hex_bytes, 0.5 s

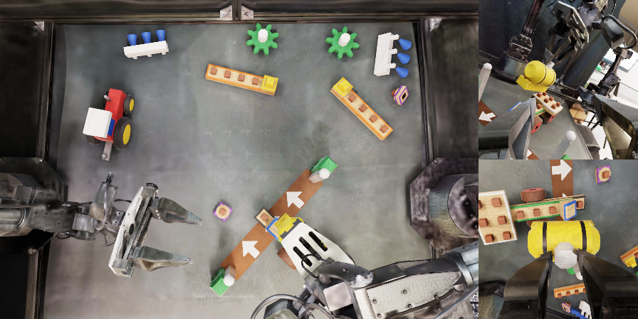R 110 651 -65, -11 98 16, -67 -19 72, 24. L -83 655 -51, 97 -17 -15, -22 -50 -84, 64. Camera 861, 0 99 12, 100 1 0

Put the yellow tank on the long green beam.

83674D8BD93F809794FED7DE7FA7EF80C7E8805000
